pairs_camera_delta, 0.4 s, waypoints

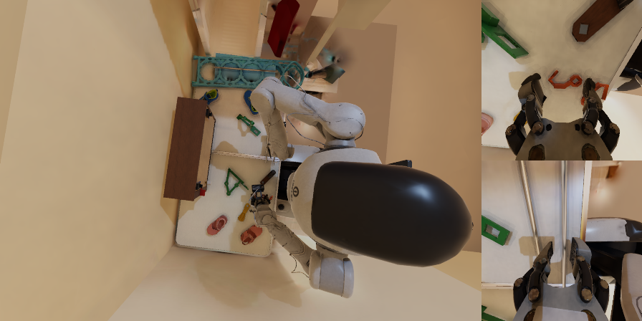R 221 -138 1175, 4 -37 93, 99 13 1, 33. L 114 223 1159, -3 -26 97, 100 -9 0, 76. Camera 1189, 0 -4 -100

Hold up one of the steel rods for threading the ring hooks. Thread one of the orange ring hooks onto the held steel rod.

R: position x=+3 y=-1 z=+11 rotation rx=+0.1 ry=+0.1 rz=+0.0 grip=-33 | L: position x=+3 y=+1 z=+11 rotation rx=-0.6 ry=+0.1 rz=+0.6 grip=-26
